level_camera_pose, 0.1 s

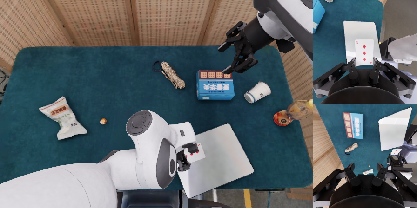R 201 513 355, -44 90 -2, 4 -1 -100, 74. L 90 729 92, 42 90 -12, 20 -22 -95, 53. Camera 868, -2 93 38, 100 2 0
R550628339456590498504499400074 L523682273542590488520478405053

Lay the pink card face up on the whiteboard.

R558623347479598499501500400074 L527690270521597486529480406012
